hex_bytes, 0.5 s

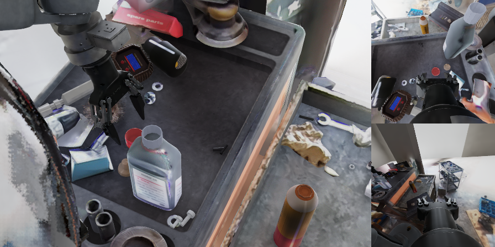R 421 600 4, 17 58 80, 96 10 -27, 73. L -104 763 586, 29 94 -19, -56 1 -83, 73. Camera 790, 0 79 62, 100 0 0

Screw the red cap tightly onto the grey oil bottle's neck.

99C61885A9D780D8F949E8028098D67FC7FF80054B
